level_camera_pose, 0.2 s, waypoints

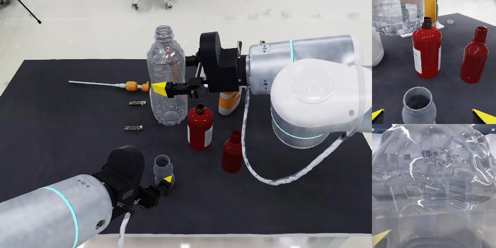R -59 404 500, -96 21 18, 18 0 98, 73. L -87 554 348, 43 59 68, 84 1 -54, 77. Camera 689, -2 75 67, 100 2 0
R485601375404521518518500598073 L478639337543559568584501446077

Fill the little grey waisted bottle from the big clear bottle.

R484601375404520517518500598031 L474643337540561568586500449078
